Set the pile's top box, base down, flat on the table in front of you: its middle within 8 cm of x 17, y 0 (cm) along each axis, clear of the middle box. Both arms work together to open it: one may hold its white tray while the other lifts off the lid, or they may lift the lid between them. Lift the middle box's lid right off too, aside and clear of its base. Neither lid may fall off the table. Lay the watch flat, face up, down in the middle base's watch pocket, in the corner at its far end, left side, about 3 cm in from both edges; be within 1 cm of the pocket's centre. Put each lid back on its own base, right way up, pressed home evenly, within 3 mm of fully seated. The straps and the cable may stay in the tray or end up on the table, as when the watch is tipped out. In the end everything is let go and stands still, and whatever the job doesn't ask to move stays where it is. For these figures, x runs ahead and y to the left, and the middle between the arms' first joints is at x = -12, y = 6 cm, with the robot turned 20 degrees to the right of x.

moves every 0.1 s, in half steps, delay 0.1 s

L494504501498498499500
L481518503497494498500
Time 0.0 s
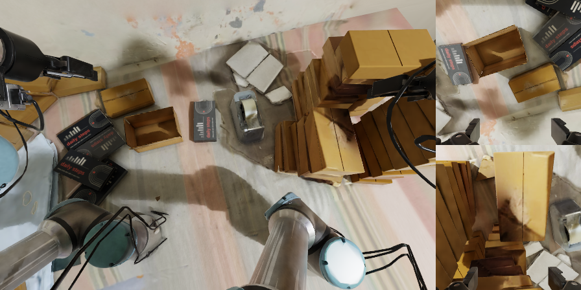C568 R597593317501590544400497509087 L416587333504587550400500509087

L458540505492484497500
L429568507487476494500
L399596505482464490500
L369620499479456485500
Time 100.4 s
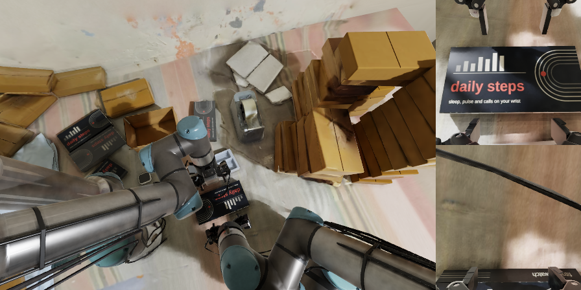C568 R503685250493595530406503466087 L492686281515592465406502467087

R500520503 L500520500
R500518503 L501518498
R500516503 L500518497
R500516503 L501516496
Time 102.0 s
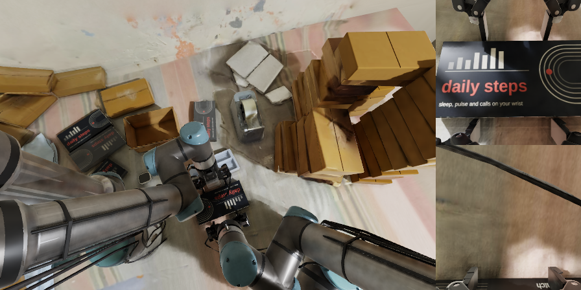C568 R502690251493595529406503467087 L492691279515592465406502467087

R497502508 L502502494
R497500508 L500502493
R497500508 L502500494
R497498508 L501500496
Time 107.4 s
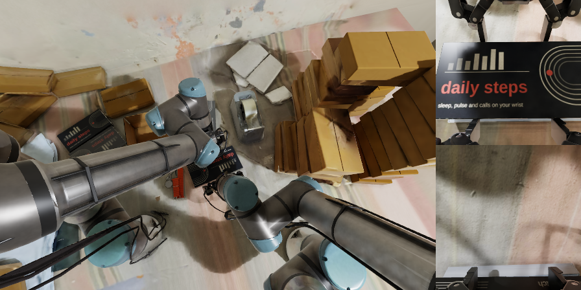C568 R498684286483594528408495461087 L487683313509594467408495462087

R496496517 L500502507
R496496517 L498502506
R495496514 L499502504
R496496512
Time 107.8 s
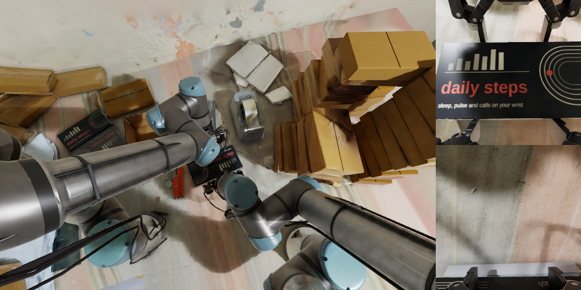C568 R498684287483594528408495461087 L487683314509594466408495462087

R496494509
R496494509
R497494508
R497494508
R497494508
R497494508
R497500508500500503500 L500510500496500502500
R496508509499500502500 L500518500
R497514508 L498524499
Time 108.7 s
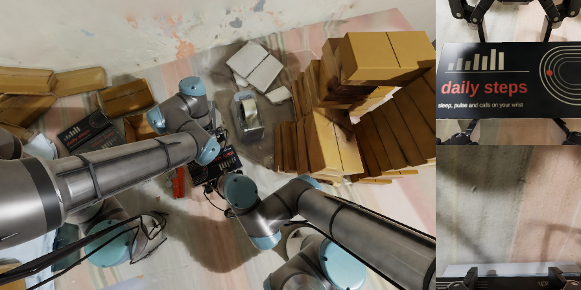C568 R497684288483594528408495461087 L487683314509594466408495462087

R497520508 L500528497
R493516510 L496522499
R488510511 L490518500
R485504511 L486512502
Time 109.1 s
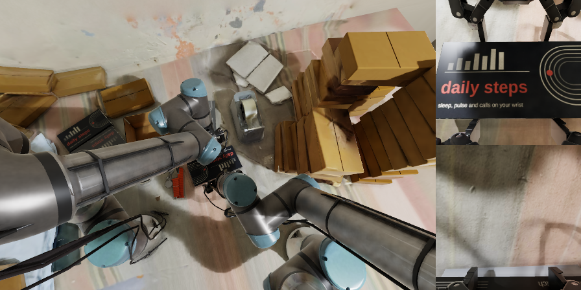C568 R497687288483595527408494461087 L486686314508594466408494462087

R481500513 L483508503
R484500513498500499500 L486510502495500497500
R488502511498500496500 L490514500493498495500
R492504509496500495500 L493518500491498492500
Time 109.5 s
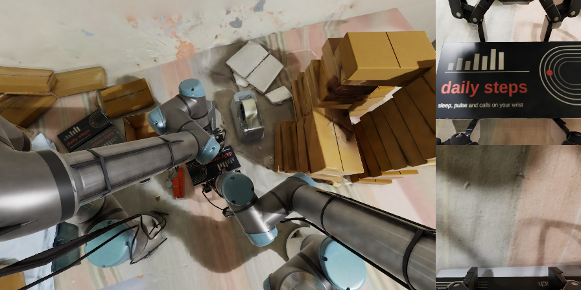C568 R496688289483595527408494461087 L485687315508593465408494462087

R494504505495500494500 L497518498491498492500
R495504507495500494500 L498520496491500492500
R495504507495500494500 L498518496491500492500
R495502507495500494500 L499518494493500493500
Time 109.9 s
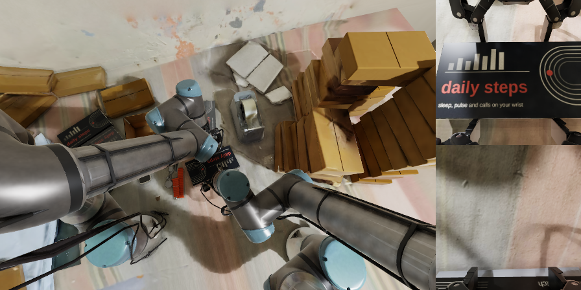C568 R495689289485596524408496461087 L484689315512592463408496461087

R497502505495500494500 L499516494493500493500
R497502505496500495500 L499516494493500493500
R495500507 L501512496493500495500
R497502505 L501512496495500497500
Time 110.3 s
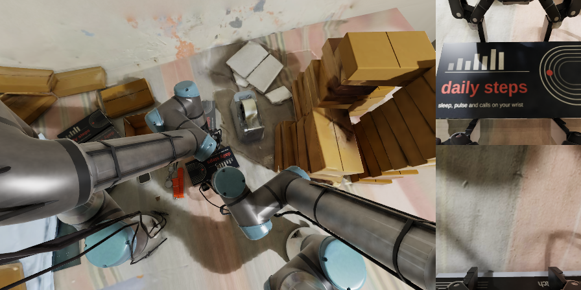C568 R495689289488597521408497461087 L484691315514591460408498461087

R498502506 L501510496
R498502506 L501510496
R498502506 L502510497
R498502506 L501510496
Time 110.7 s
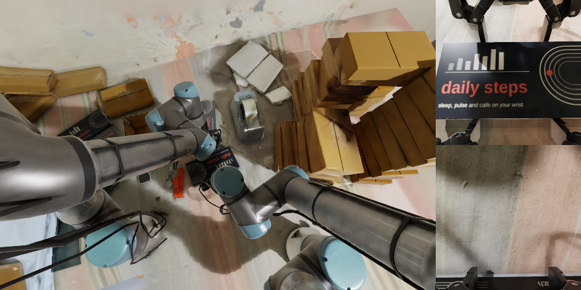C568 R495690289489597521408498461087 L484692315515590460408498462087

R498504506 L501510496
R499504504 L502508494
R499504504 L502508494
R499504504 L502508494
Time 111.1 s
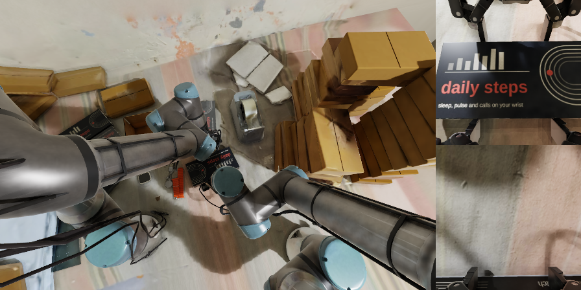C568 R495691289489597521408498461087 L484693315515590460408498461087

R499504504 L502510494
R499504504 L502508494
R498504506 L501508496
R498504506 L501508496
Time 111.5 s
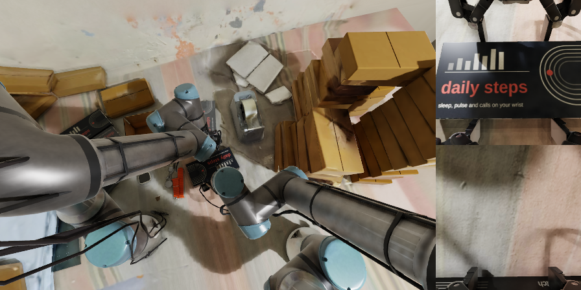C568 R495692288489597521408498461087 L484694314515590460408498461087

R498502506 L501506496
R498500506 L501506496
R498498506 L501504496
R498498506 L501504496
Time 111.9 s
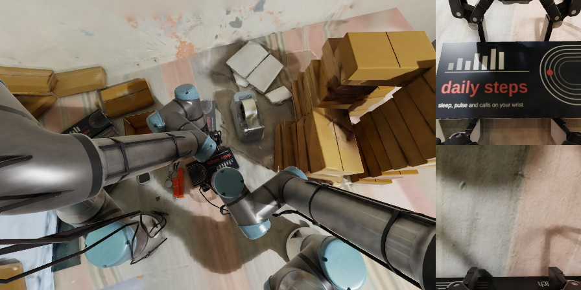C568 R495692288489597521408498461088 L485695314515590460408498461087

R498498506 L501502496
R498498506 L501502496
R498498506 L501502496
R498498506 L501502496
R500496500 L499502502
R503494495 L495502507
R504474491 L495482511
R506456487 L493464514
R507416486501500498469 L494420515500500500469
R506380487501500498469 L494380515500500500469
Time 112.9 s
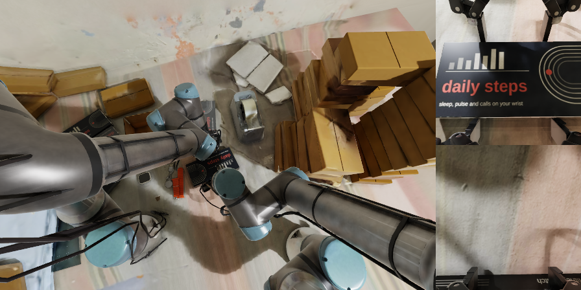C568 R496690288489597521408498461087 L484693315515590459408498462087

R503392492501500498469 L495394511500500500469
R501418496 L494420508
R501450496500500500479 L497452505500500500485
R501474498500500500492 L498474503
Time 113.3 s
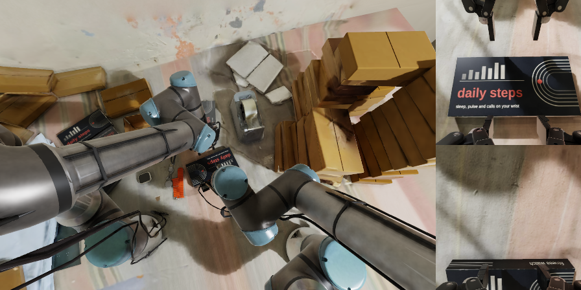C568 R496678286489597522408498461060 L484681316515590459408498462056

R500486500 L498488503
R499494502 L498494503
R499496502 L498496503
L498498503
